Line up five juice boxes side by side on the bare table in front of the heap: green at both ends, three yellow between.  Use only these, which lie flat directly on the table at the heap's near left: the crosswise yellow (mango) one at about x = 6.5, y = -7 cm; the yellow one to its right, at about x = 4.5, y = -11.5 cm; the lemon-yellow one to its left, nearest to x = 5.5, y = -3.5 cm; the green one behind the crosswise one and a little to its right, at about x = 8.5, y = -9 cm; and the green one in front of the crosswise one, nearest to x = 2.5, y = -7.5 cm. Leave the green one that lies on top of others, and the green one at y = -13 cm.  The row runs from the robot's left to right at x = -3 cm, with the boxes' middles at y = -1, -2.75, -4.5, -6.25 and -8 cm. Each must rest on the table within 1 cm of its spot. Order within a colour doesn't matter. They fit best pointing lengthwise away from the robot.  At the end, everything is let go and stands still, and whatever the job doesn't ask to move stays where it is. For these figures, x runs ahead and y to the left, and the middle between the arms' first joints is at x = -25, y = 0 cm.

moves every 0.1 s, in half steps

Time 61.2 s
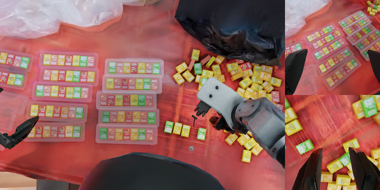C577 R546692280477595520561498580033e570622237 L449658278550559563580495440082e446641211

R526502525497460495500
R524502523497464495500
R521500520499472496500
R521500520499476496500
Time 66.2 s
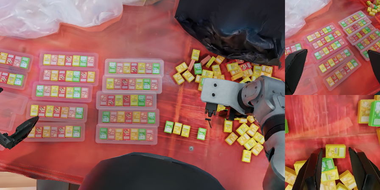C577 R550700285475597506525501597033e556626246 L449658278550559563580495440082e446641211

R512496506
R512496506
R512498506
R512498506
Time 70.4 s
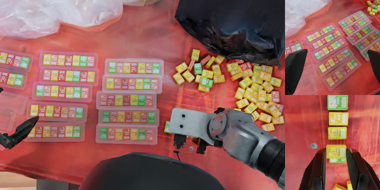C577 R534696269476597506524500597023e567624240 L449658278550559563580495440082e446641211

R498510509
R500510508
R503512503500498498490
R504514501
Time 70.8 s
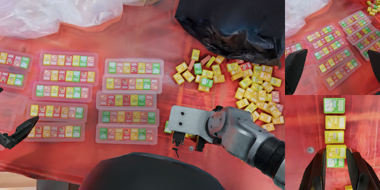C577 R533698270475597506524501597023e565625240 L449658278550559563580495440082e446641211

R502514502
R504512501
R504508499
R504506499
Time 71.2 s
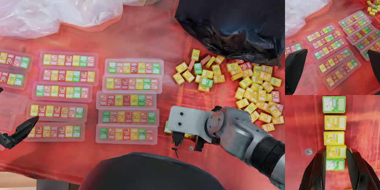C577 R533700271475597505524501597023e564626240 L449658278550559563580495440082e446641211

R504502499
R504502499
hold
R504502499
hold
R504502499
R504502499
R504502499
hold
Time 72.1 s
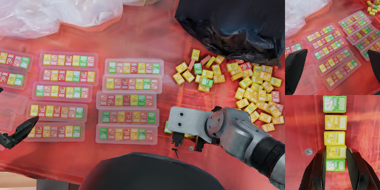C577 R533700270475597505523500597023e564626240 L449658278550559563580495440082e446641211

hold
hold
hold
R500500500500498500514
R500500500500498500513
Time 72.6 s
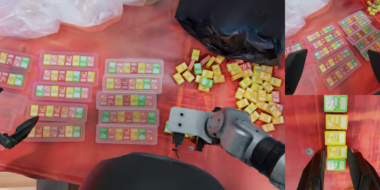C577 R533700270475597505523501597030e564626240 L449658278550559563580495440082e446641211

R502500502502500500509
hold
hold
hold
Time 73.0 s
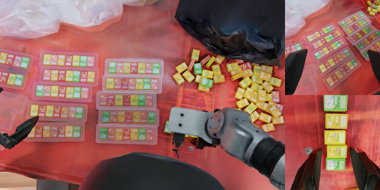C577 R534700270476597505522500597035e564626240 L449658278550559563580495440082e446641211

R500486500
R498474500
R513454495
R528438489
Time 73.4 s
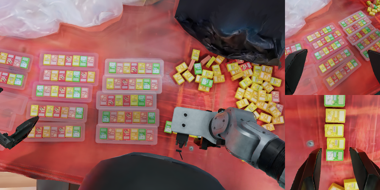C577 R537695270477597506523499597035e568623239 L449658278550559563580495440082e446641211

R537446481
R525462482499496504500
R517476486499496504500
R516480490
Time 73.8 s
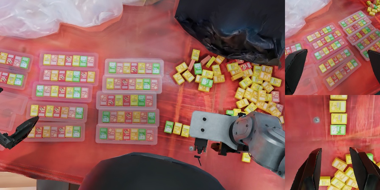C577 R543690267477597506523500597035e574617235 L449658278550559563580495440082e446641211

R515484493
R507488496
R505490497
R509492496
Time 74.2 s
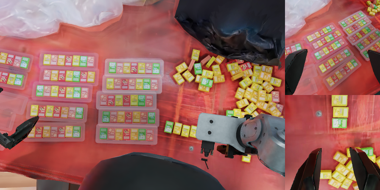C577 R546688265477597506522500598035e576615233 L449658278550559563580495440082e446641211

R512492497
R511492495
R511494493
R507496494
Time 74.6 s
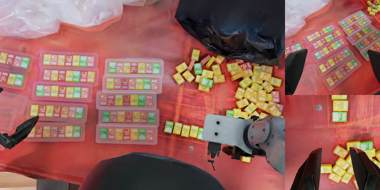C577 R548687265476597506522500597035e577613232 L449658278550559563580495440082e446641211

hold
hold
hold
hold
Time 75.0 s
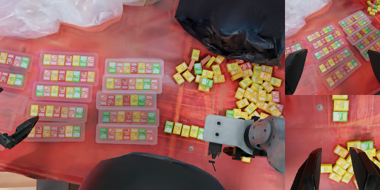C577 R548686264476597506522500598035e578613232 L449658278550559563580495440082e446641211

hold
hold
hold
hold
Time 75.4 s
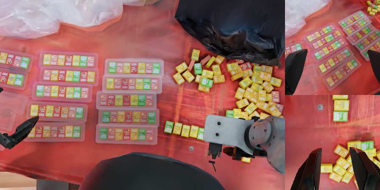C577 R548686264476597505522500598035e578613232 L449658278550559563580495440082e446641211

hold
hold
hold
hold
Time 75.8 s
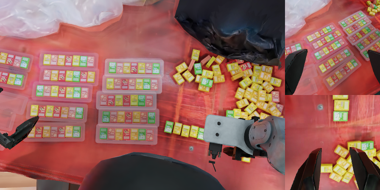C577 R548686264476597505522500598035e578613232 L449658278550559563580495440082e446641211

hold
hold
hold
hold
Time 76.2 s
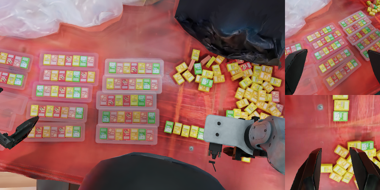C577 R548686264476597505522500598035e578613232 L449658278550559563580495440082e446641211

done
